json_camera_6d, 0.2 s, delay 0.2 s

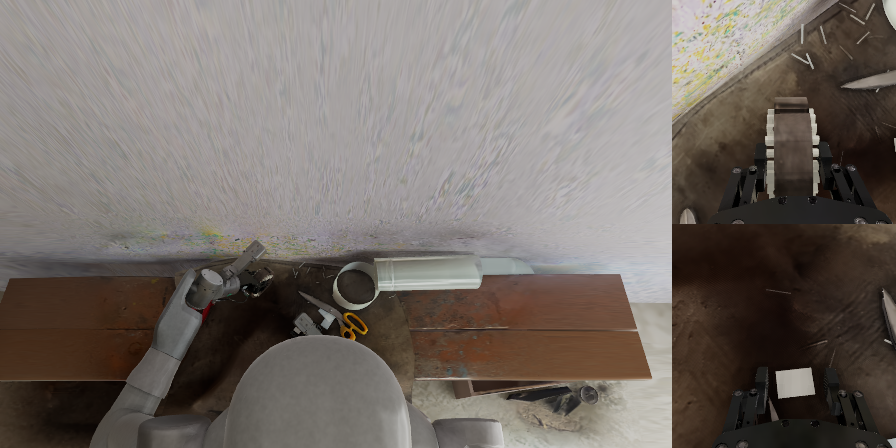R -114 336 1306, -58 -20 79, 68 -66 33, 45. L -238 167 1237, 33 2 94, 75 60 -28, 39. Camera 1339, 2 -44 -90
{"right": {"position": [-0.114, 0.336, 1.306], "rotation": [-0.452, -0.728, -0.515, 0.677, -0.656, 0.333], "gripper": 0.045}, "left": {"position": [-0.238, 0.167, 1.237], "rotation": [0.570, -0.801, -0.182, 0.751, 0.598, -0.281], "gripper": 0.039}}

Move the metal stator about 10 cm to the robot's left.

{"right": {"position": [-0.115, 0.338, 1.312], "rotation": [-0.454, -0.726, -0.517, 0.675, -0.658, 0.332], "gripper": 0.043}, "left": {"position": [-0.238, 0.167, 1.237], "rotation": [0.569, -0.802, -0.182, 0.751, 0.597, -0.282], "gripper": 0.000}}
